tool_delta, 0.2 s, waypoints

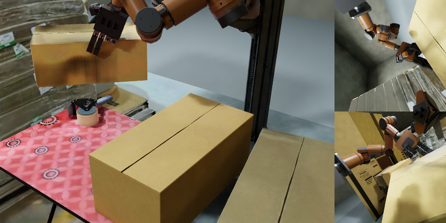R -293 568 2063, 18 2 -98, 33 -94 4, 150, tips -93 -45 167, -192 -207 93, -166 -230 93, -37 -90 43, -18 -109 36. L -316 522 1844, -18 -7 98, 21 97 10, 151, tips -97 45 167, -192 209 92, -167 233 91, -37 90 42, -18 109 35. Base. Camera 946, 0 49 87, 100 0 0

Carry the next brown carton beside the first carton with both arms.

Rt500500500i500500500m500500501r500500499l500500500 L500500500500500500500t500501500i500500500m500500500r500500499l500500500 B499510510
